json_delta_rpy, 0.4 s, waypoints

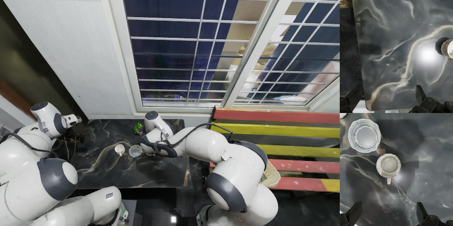R 386 79 181, 1 0 -100, 74 -67 0, 88. L 357 588 246, 0 -1 -100, 1 -100 1, 87. Camera -47 -20 1081, 64 0 -77, 4 -100 3

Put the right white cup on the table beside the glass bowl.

{"right": {"position": {"x": -3.6, "y": -2.1, "z": 2.1}, "rotation": {"roll": 0.1, "pitch": 0.7, "yaw": -0.1}}, "left": {"position": {"x": 0.1, "y": 0.0, "z": 0.0}, "rotation": {"roll": 0.0, "pitch": 0.1, "yaw": 0.0}, "grip": 1.00}}
